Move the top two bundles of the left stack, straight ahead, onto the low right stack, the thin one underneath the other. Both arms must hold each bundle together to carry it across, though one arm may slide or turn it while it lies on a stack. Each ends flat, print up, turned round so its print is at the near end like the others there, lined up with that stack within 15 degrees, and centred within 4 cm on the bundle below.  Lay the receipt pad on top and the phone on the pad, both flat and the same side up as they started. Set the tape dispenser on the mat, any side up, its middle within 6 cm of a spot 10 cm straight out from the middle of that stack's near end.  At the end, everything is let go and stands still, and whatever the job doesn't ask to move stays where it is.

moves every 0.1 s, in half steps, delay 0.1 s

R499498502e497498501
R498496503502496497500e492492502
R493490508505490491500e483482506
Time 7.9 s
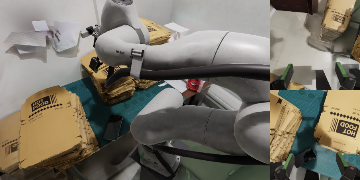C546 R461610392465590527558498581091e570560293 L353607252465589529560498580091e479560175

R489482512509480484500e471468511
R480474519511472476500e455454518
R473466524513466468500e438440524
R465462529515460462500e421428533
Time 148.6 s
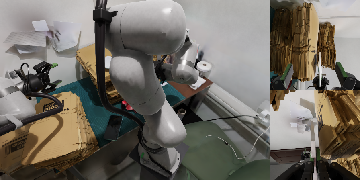C546 R493626417406505534504600495008e502537334 L406620397547520586508402518091e417547251

R490534513506506497492
R495518513509506500492
R499508513508504502526
R500506512507504500526
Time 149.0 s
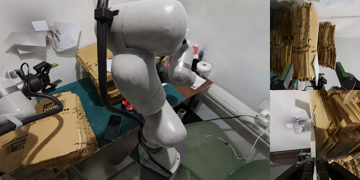C546 R492630417406506535504600495014e503537335 L406620397547520586508402518091e417547251

R500504512507504500526
R502504513508504498514
R499504511507504500500
R499502506
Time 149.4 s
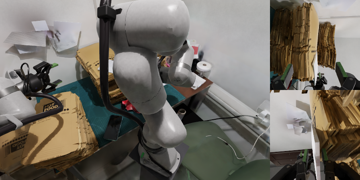C546 R492630418407505536505600497034e504536336 L406620397547520586508402518091e417547251

hold
hold
hold
hold
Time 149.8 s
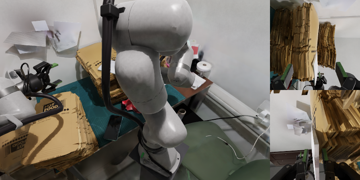C546 R492630419407504537504600498034e505536336 L406620397547520586508402518091e417547251

hold
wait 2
R517502491
R534502485
R551504476
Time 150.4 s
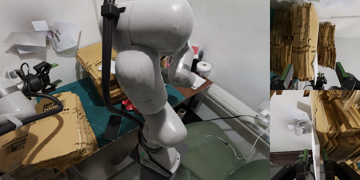C546 R493630419407504538504600499034e506536336 L406620397547520586508402518091e417547251

R563504471
R550502478500498500466
R534498485499496502466
R517494491499494502468
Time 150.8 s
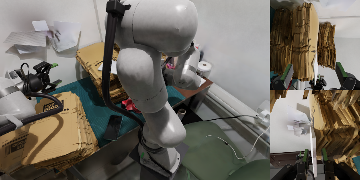C546 R500631416408505540505600498016e508536337 L406620397547520586508402518091e417547251

R508494491500492500484
R508494491500492500500
R506494490500492500500
R507494492
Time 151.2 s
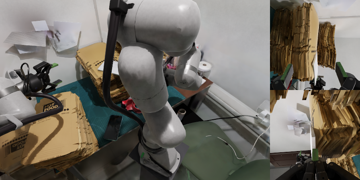C546 R500631415408506538505600498000e510535337 L406620397547520586508402518091e417547251

R505494496
hold
hold
hold
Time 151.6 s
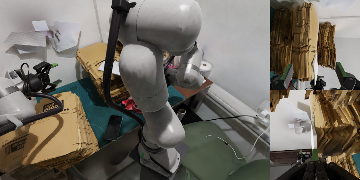C546 R501631415407505537504600498000e510535338 L406620397547520586508402518091e417547251

R477502508
R460500514
R445500524
R434498531
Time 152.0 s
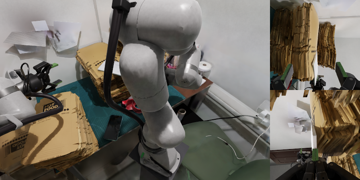C546 R497630417406503535503600499000e510535338 L406620397547520586508402518091e417547251

R428502530
R427506527498506496500e455506463
R448510519494506494500e459506463
R469510510494508494500
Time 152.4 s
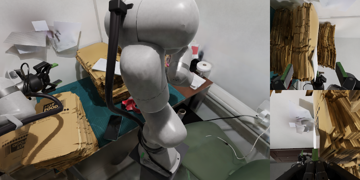C546 R488630420406501533502600501000e508536338 L406620397547520586508402518091e417547251

R490508506494508494500
R500510504492510493500
R529506494492510493530
R556502483492510493530
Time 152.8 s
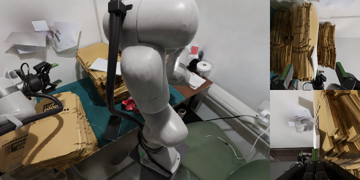C546 R487629420406501533501600501001e509536337 L406620397547520586508402518091e417547251

R580500472495508493529
R571508472493508492515
R575500469495506493532
R574492466498502496530
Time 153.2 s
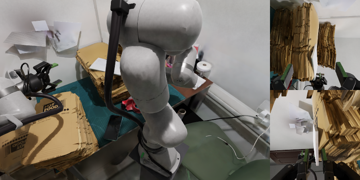C546 R498630416407504537504600498039e511535337 L406620397547520586508402518091e417547251

R579486462499500497529
R567484471501500498515
R561484477500500500532
R550486480502498501530
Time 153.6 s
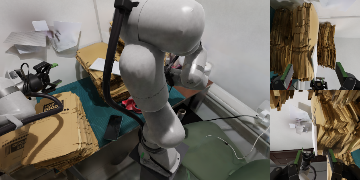C546 R508629412408506538505600498062e512535337 L406620397547520586508402518091e417547251

R545488482502498501529
R543488485501498503515
R537490487
R532490488
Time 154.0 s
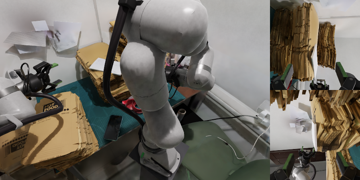C546 R513628410408507538506600497091e514535337 L406620397547520586508402518091e417547251

R528490488
R525490489
R525492489
R525492489
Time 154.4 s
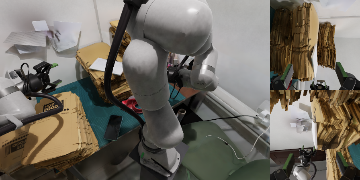C546 R516628409408506538506600497091e517535337 L406620397547520586508402518091e417547251

R521492491
R516492493
R510492494
R507494495
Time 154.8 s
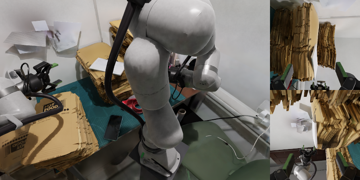C546 R518628409408506538505600497091e518534338 L406620397547520586508402518091e417547251

R507494495
R507494495
R506496497
hold
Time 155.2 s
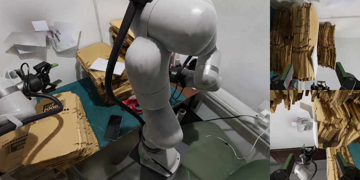C546 R519627408407505537505600497091e519534338 L406620397547520586508402518091e417547251

hold
hold
hold
hold
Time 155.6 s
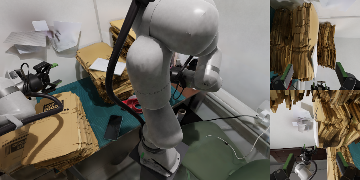C546 R519627408407505537504600498091e520534338 L406620397547520586508402518091e417546250

hold
L521506487497506514500
L544512472493512528500
L560516460491518541500
L569514452491518548500
L571514448490518550500
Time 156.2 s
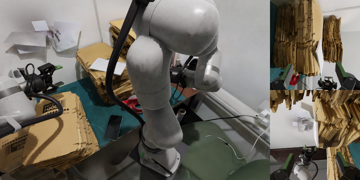C546 R519627408407505537504600498091e520534338 L412622394550531581525405520091e419545248

L570514446490518550500
L568518445490518550500
L566520445492520551500
L565524447492520551500
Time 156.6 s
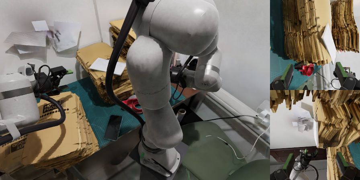C546 R519627408407505537504600498091e520534338 L425626386549549572552417521091e424541242

L565526447492520551500
L565530450490518550500
L567532451491518548500
L568536454491518548500
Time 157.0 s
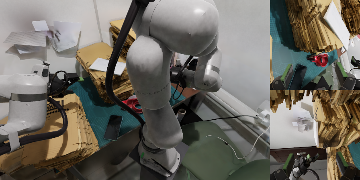C546 R519627408407505537504600498091e520534338 L435631379542565563574435517091e428539238

L567540455491518548500
L546526468495510534500
L546530471495510529500
L546536471495510534500
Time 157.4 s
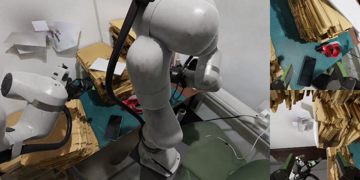C546 R519627408407505537504600498091e520534338 L443637374535574557585450512091e431539237

L539530476496508528500
L547536478498508529500
L551542479497510530500
L547542483498510529500
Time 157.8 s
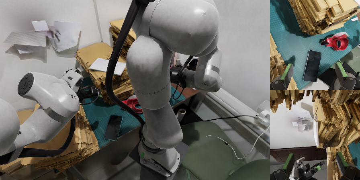C546 R519627408407505537504600498091e520534338 L450643369527581552593465508091e433539237

L553550484497510530500
L553558489498512531500
L548558493498510529500
L548566497498510529500
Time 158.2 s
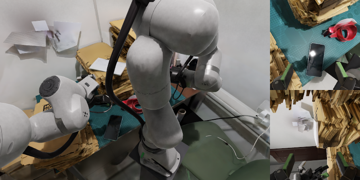C546 R519627408407505537504600498091e520534338 L458651364517587547598480501091e436539237

L548572500498512531500
L546568503500510528500
L543576509500510528500
L539584513500512528500
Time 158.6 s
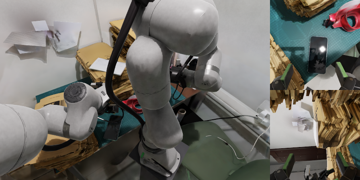C546 R519627408407505537504600498091e520534338 L464661360505590542600496495091e440541241

L534584517501512526500
L526564527502510520500
L521556532503508515500
L516548537504506514500
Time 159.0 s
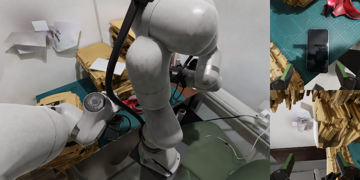C546 R519627408407505537505600498091e519534338 L467673357497592539599508489091e447545246

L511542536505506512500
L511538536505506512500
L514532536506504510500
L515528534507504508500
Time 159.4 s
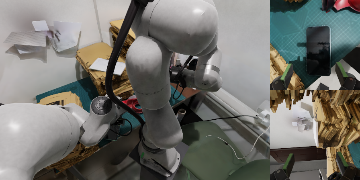C546 R519627408407505537505600498091e519534338 L467679357493592538598513487091e451548249

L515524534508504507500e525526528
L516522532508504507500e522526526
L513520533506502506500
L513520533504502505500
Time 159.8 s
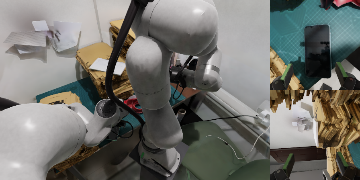C546 R519627408407505537505600498091e519534338 L468682357490592538598517485091e453549251

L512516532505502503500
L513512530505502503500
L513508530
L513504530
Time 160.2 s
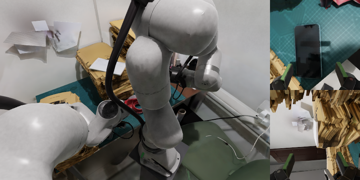C546 R519627408407505537504600498091e519534338 L468683358489592538597518485091e454551252

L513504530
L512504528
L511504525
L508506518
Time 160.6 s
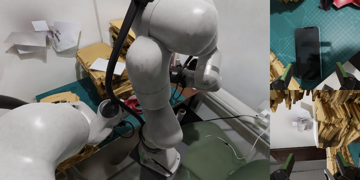C546 R519627408407505537504600498091e519534338 L469683360489591540597518485091e455552253

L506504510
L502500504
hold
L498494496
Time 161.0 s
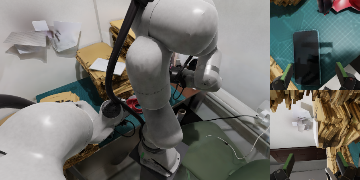C546 R519627408407505537504600498091e519534338 L469684362489591540597519485091e456553255

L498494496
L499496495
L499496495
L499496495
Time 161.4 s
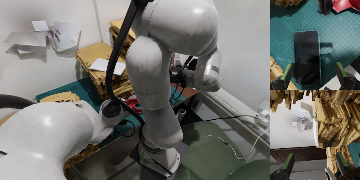C546 R519627408407505537504600498091e519534338 L469684362489591541597519485091e456553254

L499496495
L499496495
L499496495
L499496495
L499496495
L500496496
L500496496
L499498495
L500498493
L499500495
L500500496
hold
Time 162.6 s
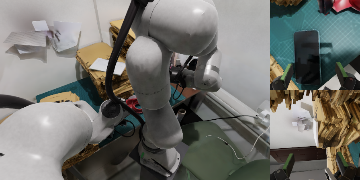C546 R519627408407505537504600498091e519534338 L469684361489591541597518485091e455552254

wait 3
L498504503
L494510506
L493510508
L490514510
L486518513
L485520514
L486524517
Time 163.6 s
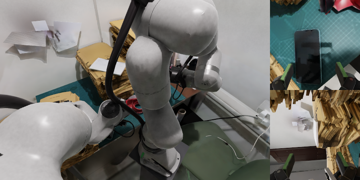C546 R519627408407505537504600498091e519534338 L468684361489591540597518486091e455552254

L486528520500504500500
L488528521
L490532522
L491534525
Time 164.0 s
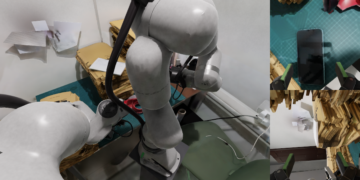C546 R519627408407505537504600498091e519534338 L466685362489591540597519485091e454553255

L493534524
L494534527
L493534528
L495534529
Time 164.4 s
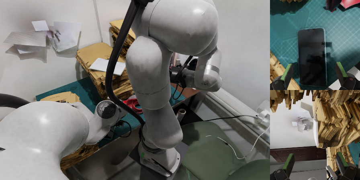C546 R519627408407505537504600498091e519534338 L464687362489591540597518485091e454553256

L494534531
L495536534502506501500
L495534534
L496536535
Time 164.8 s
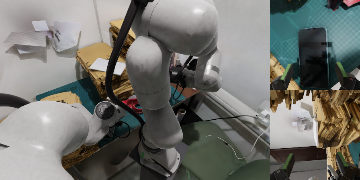C546 R519627408407505537504600498091e519534338 L463689362489591540597519484091e454555258

L497538533
L497536533
L500538532
L501540531
